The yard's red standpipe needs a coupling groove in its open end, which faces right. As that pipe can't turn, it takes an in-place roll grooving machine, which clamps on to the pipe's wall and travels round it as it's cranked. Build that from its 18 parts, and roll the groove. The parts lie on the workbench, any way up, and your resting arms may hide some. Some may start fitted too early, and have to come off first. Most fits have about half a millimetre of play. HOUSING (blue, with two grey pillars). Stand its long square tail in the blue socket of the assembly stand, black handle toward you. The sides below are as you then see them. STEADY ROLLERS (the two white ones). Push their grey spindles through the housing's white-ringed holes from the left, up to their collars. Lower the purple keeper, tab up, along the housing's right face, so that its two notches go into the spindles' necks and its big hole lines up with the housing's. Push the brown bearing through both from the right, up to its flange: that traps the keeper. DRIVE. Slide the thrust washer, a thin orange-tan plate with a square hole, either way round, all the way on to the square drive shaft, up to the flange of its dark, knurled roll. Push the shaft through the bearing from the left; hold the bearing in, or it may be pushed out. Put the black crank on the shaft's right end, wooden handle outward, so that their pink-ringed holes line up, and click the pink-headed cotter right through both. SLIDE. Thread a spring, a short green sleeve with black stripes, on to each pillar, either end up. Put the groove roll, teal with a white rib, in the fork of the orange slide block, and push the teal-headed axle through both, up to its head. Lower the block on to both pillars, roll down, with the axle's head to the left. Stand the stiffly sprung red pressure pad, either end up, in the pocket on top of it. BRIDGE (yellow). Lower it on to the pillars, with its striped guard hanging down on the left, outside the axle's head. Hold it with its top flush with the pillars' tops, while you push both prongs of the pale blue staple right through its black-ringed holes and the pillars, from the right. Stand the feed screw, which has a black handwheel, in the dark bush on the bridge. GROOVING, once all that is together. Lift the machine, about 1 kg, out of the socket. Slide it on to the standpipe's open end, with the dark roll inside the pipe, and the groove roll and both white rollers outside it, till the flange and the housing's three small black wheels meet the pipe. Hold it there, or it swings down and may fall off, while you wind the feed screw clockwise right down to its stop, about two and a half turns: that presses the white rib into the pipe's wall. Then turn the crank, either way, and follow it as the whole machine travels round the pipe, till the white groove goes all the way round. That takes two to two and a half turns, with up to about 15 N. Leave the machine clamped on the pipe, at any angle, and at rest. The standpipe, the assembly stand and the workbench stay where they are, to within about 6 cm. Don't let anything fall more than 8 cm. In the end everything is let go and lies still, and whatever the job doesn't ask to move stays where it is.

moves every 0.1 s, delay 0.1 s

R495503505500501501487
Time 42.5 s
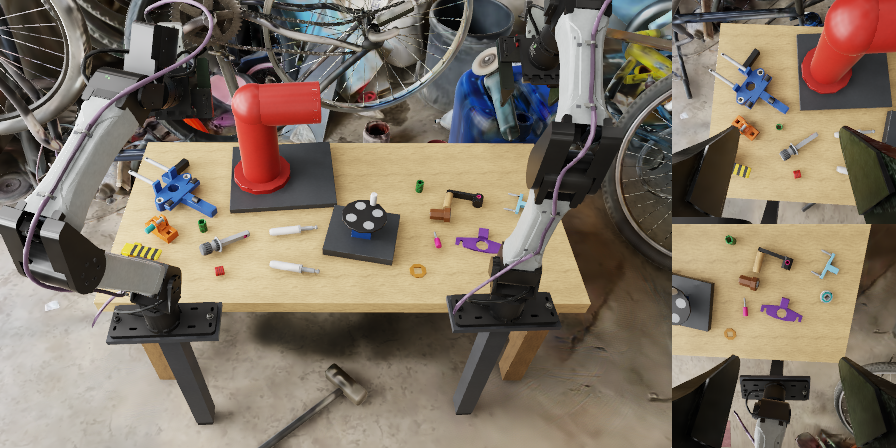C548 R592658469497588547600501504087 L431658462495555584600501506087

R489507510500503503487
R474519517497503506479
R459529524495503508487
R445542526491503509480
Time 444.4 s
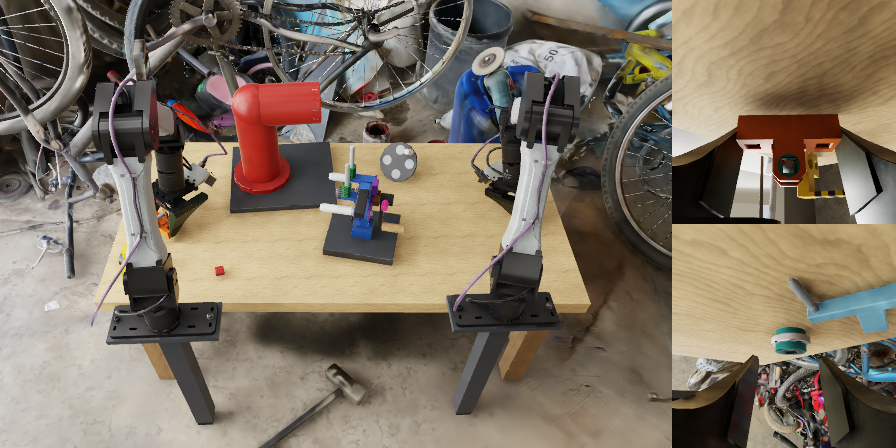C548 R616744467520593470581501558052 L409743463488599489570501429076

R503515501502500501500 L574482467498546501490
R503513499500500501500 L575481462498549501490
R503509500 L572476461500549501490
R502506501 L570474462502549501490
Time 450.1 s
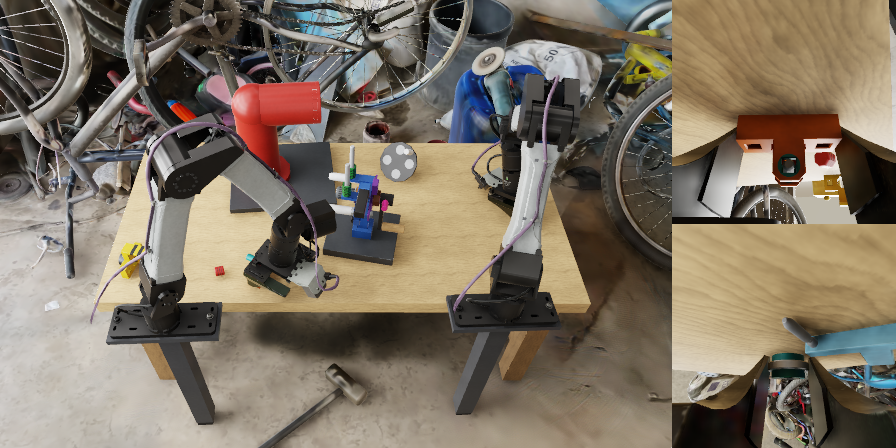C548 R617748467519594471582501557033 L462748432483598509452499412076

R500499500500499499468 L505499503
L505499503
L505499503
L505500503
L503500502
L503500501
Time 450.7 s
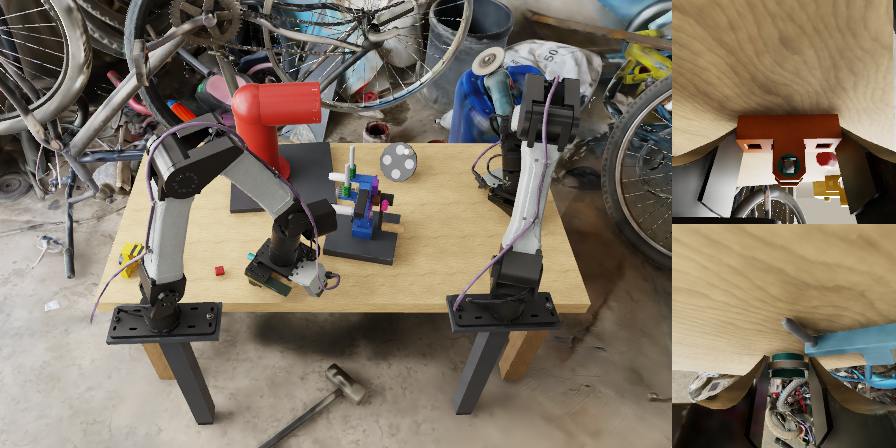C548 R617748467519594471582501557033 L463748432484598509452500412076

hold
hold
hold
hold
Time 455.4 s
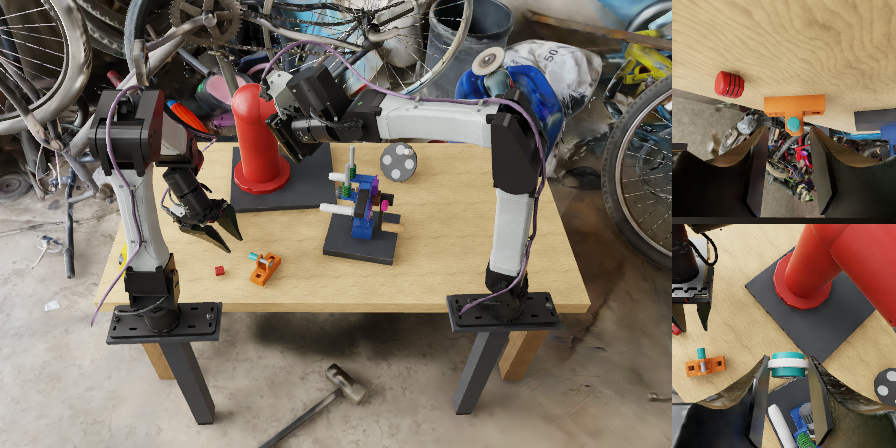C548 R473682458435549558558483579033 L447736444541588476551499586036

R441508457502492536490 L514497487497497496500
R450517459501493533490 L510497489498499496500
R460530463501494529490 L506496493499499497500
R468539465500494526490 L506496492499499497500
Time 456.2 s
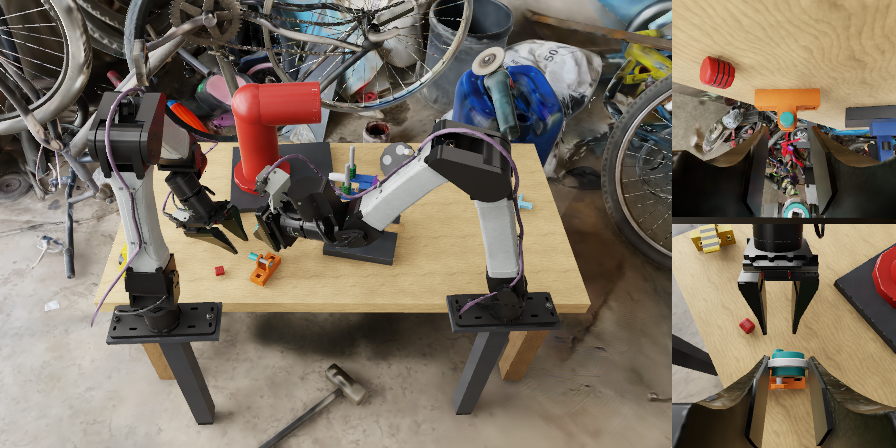C548 R464722435420536548550497587033 L450736442544587476549500587036

R490526494499499508490 L502498497
R490520495499499506490 L501499497
R489508495499499507490 L500499498
R488502495500499508490
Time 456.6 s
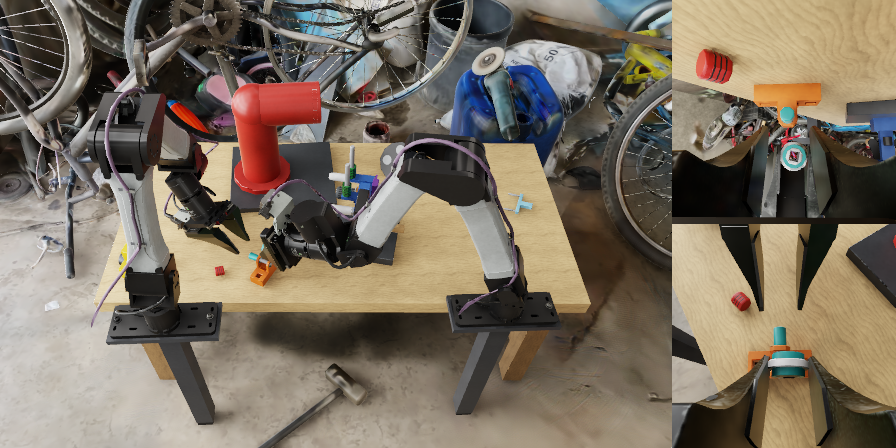C548 R465729435421539547550496587033 L451736441545586476549499587036

R488498495500499508490
R488498495500499508490
R489499495500499507490
R489499495500499507490
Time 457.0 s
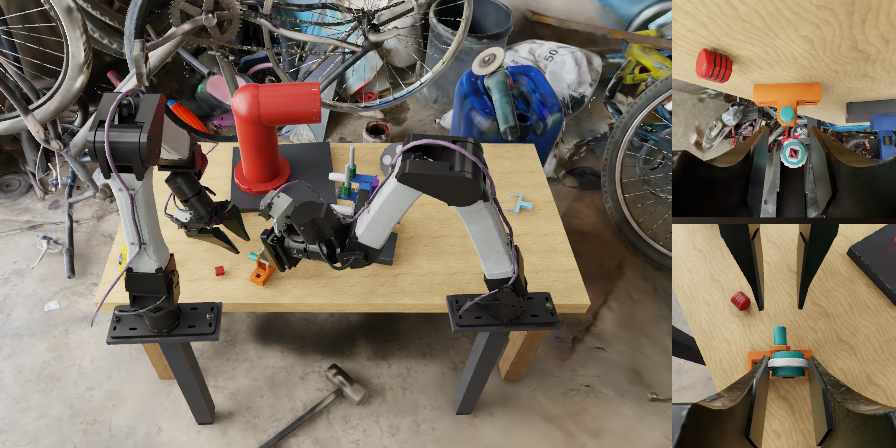C548 R465730435420538547550496587033 L451736441545586476549499587036

R490498496499499507490
R490492499500500507490
R491489500500500507490
R493489501500500506490
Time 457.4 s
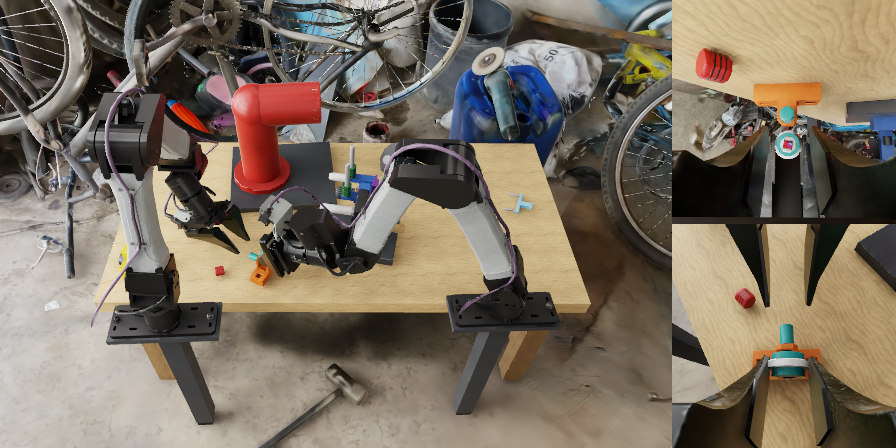C548 R463730434419535547550499587033 L451736441545586476549499587036

R495493500500500504490
R497496500
hold
hold
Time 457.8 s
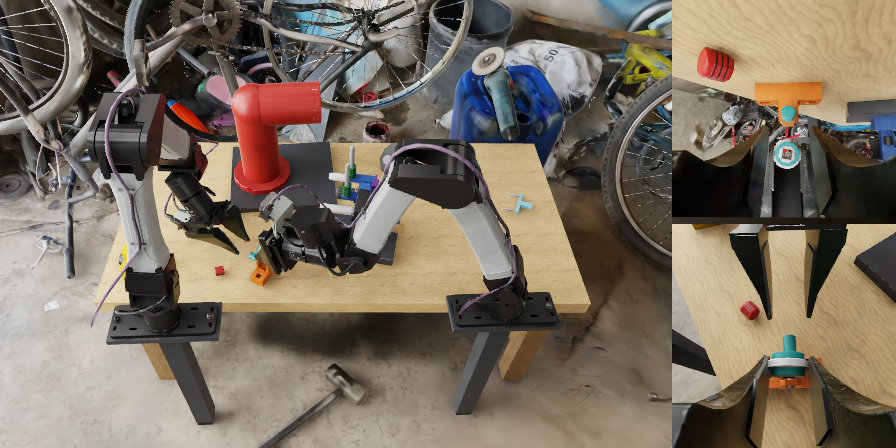C548 R462729434418533547550500587033 L451736441545586475549500587036

hold
L502503502501498501500
L505505504502496502500
L508507502502496502500
L510510502503496501500
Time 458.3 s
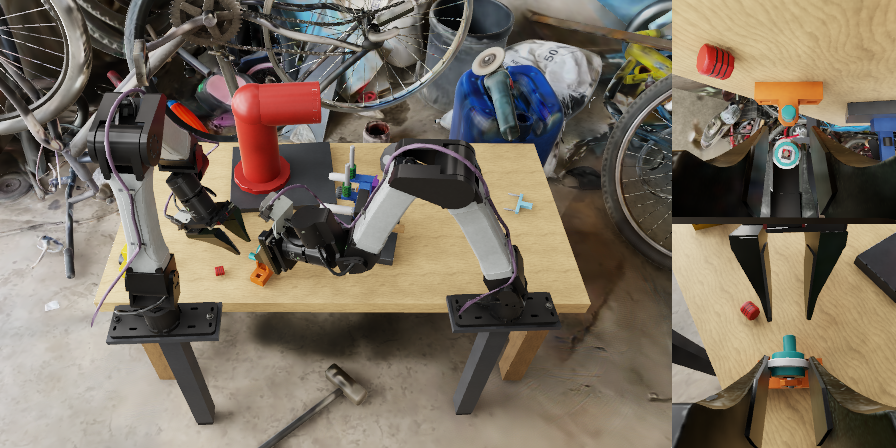C548 R462729434418533547550500587033 L452736440544586475547501588036

L511512503504497500495
L511513504504498500495
L512513504504498499495
L512513503504498499500
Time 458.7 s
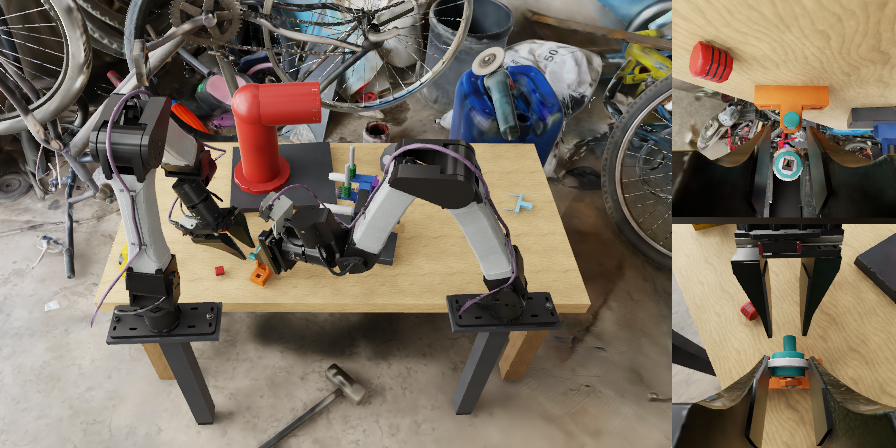C548 R462729434418532547550500587033 L455739438543587475547502588030

L511512499502499499500
L509511497500499499500
R501502500 L507509500
R501502500 L504508502
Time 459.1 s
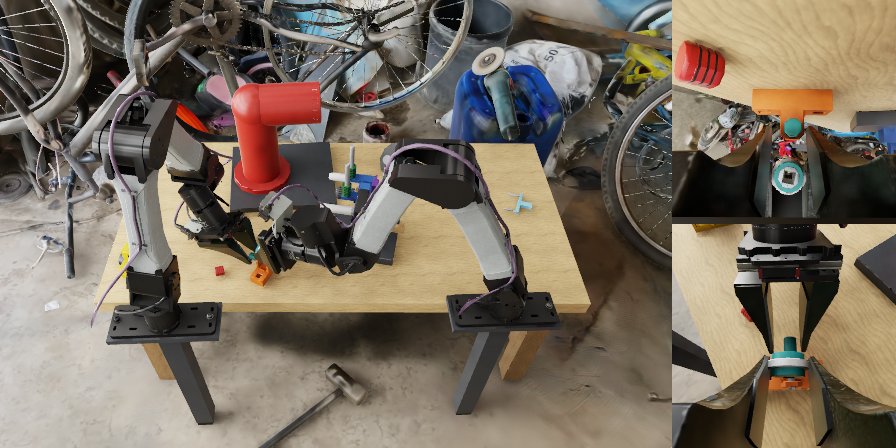C548 R462729434418532547550500587033 L457740436543587475547502588030

L503507503
L502507502
L502507502
L502507502
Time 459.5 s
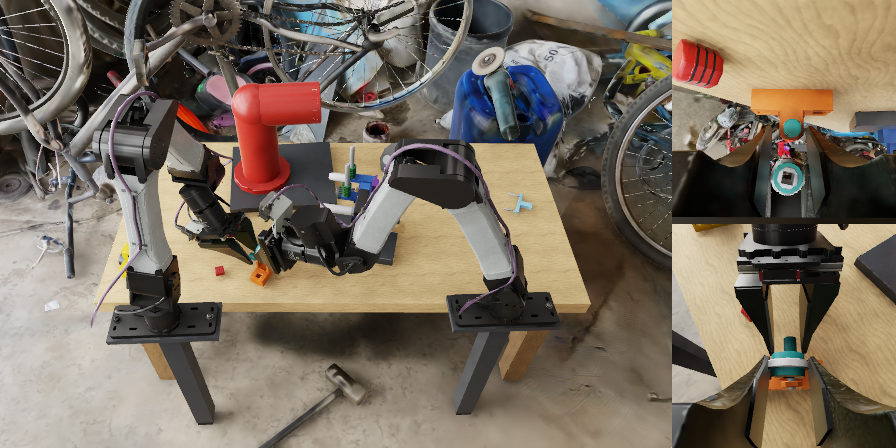C548 R462729434418532547550500587033 L457740437543587476546502589030

L502506502
L501505501
L501503500
hold
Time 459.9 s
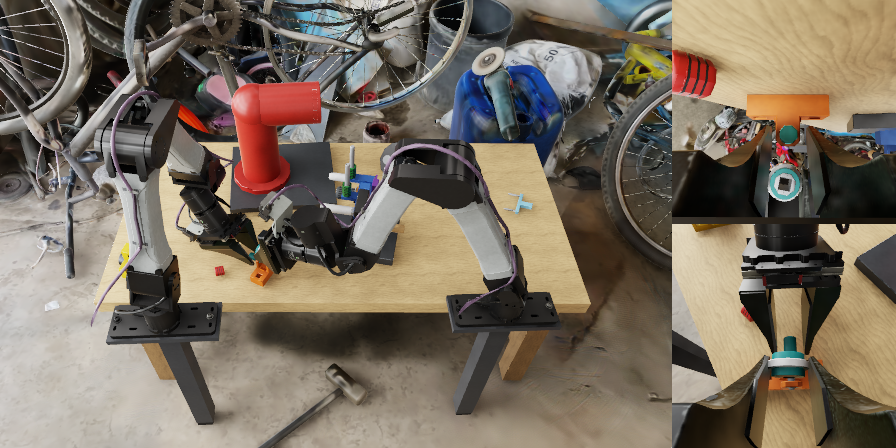C548 R462729434418532547550500587033 L458741437544587476546501589030

hold
L500501499500500500470
L499501499500500500470
L499500499500500500486
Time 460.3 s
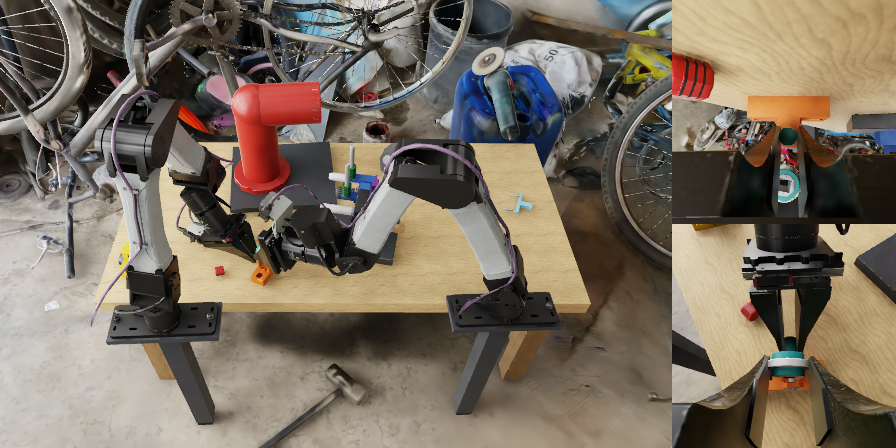C548 R462729434418533547550500587033 L458742437544586477546501589014

L499500500500500500487
L499500500500500500487
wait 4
L496500500499501501490
L493500499
L490500501
L488500502
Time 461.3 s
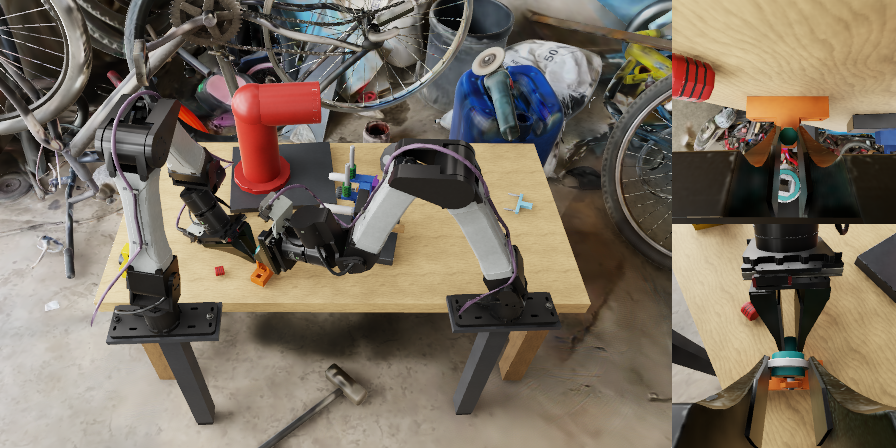C548 R462729434418533547550500587033 L458742437545586477546500589014

L486499503
L486499504499503502490
L486499506500503503490
L486499506500503503490
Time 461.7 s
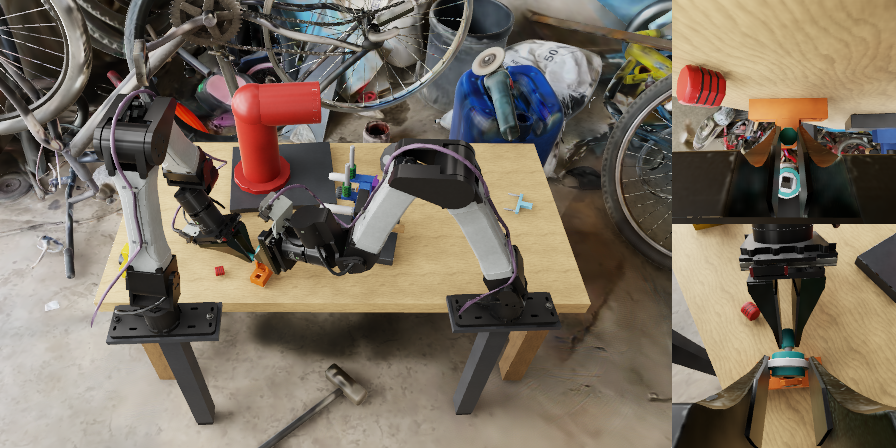C548 R462729434418533547550500587033 L455742438546585476545501589014

L486499507500502503490
L487499508500501503490
L490499507501501503490
L492499505501502503490
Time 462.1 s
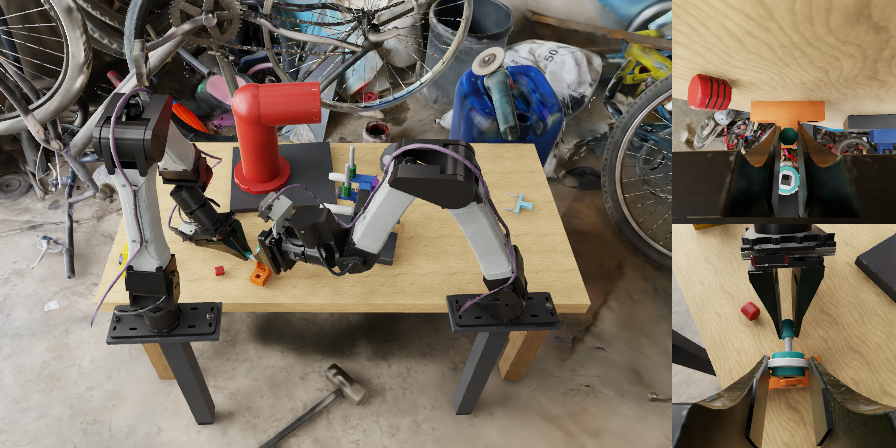C548 R462729434418533547550500587033 L453742439547585476545501589014

L494499505501502503490
L494499505501502503490
L494499505501502503490
L494499505500502503490
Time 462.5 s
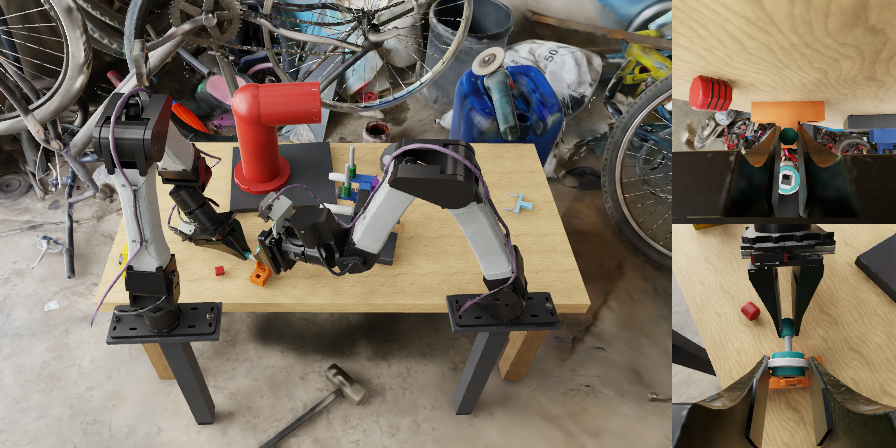C548 R462729434418533547550500587033 L452742439546585476546500589014

L495499503
L496499501
L498499499
hold
